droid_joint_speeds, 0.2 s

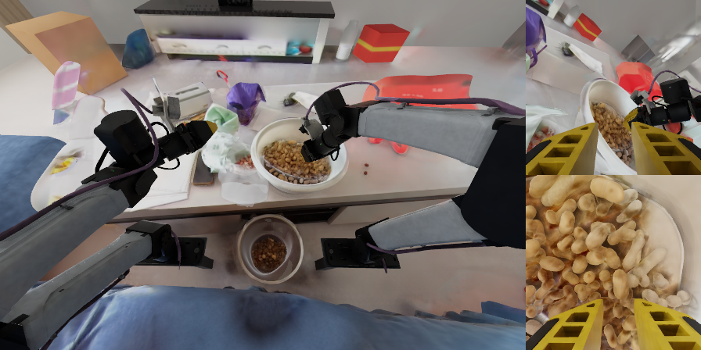R joints 21 84 55 -39 -2 -6, 303 -163 522, 34 18 -92, 46 -89 0, 25. L joints -9 45 23 15 38 -41, 268 141 672, 68 -72 -10, -46 -53 71, 27. Camera -81 -5 980, 55 1 -84, 1 -100 -1

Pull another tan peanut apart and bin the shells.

[0.00, -0.01, -0.02, 0.03, 0.00, 0.00, 0.72, 0.00, 0.00, 0.00, 0.00, 0.00, 0.00, 0.71]
